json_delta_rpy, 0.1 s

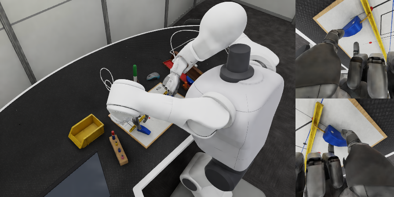R 398 -124 34, 14 -2 -99, -9 -100 0, 37, tips -55 -73 197, -51 -119 197, -28 -79 95, -8 -80 88, 11 -87 81. L 359 177 69, -4 -1 -100, 31 -95 -1, 37, tips -51 76 191, -50 123 192, -26 85 90, -5 87 85, 13 92 75. Camera -201 729 1111, 47 -50 -73, -73 -68 0

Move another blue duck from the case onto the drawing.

{"right": {"position": {"x": -0.5, "y": 0.4, "z": -0.2}, "grip": 0.42}, "left": {"grip": 0.42}}
